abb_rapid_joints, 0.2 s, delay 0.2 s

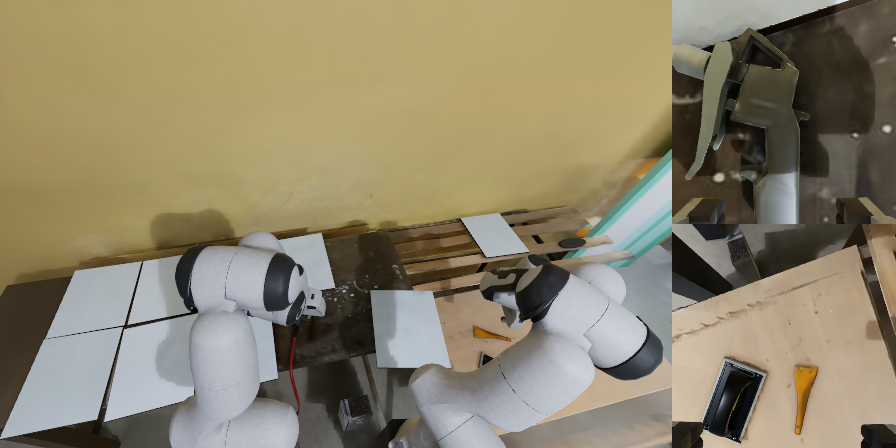R joints -62 26 19 -128 -20 151 -65, 401 -591 83, -2 -1 -100, 99 -13 -2, 78. L joints -5 21 -4 -151 8 172 35, 398 152 29, -2 0 -100, -12 -99 1, 56. Camera -110 48 1088, 67 -3 -74, -1 -100 3
T_ROB_R: MoveAbsJ [-62.2,26.2,18.7,-128.1,-19.7,151.4,-65.4], vmax, fine, tool0;
T_ROB_R: g_MoveTo 78.0;
T_ROB_L: MoveAbsJ [-4.7,21.3,-4.4,-151.5,7.8,171.8,35.5], vmax, fine, tool0;
T_ROB_L: g_MoveTo 55.7;

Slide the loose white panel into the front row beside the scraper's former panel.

T_ROB_R: g_MoveTo 77.5;
T_ROB_L: MoveAbsJ [-4.7,22.6,-3.9,-151.4,8.2,173.0,35.6], vmax, fine, tool0;
T_ROB_L: g_MoveTo 56.6;
